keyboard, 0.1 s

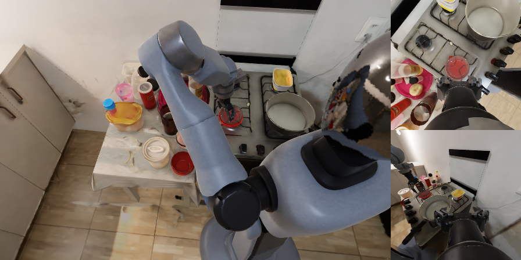R 618 730 653, -54 59 60, 74 -1 67, 102. L 139 879 625, 15 99 9, 49 1 -87, 83. Camera 1113, 0 85 52, 100 0 0

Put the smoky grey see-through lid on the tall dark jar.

L> d1 f3 w1 z19
